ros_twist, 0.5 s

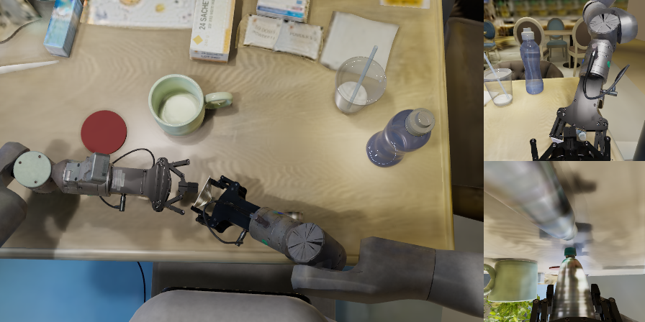R 271 65 67, 38 69 -62, -88 48 -1, 50. L 280 88 127, -6 -99 -9, -100 6 0, 0. Camera 132 1 1109, 20 0 -98, 2 -100 0

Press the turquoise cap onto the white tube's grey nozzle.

right_twist: {linear: {x: 0.000, y: 0.001, z: -0.003}, angular: {x: 0.00, y: 0.00, z: 0.00}}
right_gripper: {position: 0.010}
left_twist: {linear: {x: 0.001, y: -0.020, z: -0.050}, angular: {x: -0.01, y: 0.00, z: 0.01}}
left_gripper: {position: 0.000}
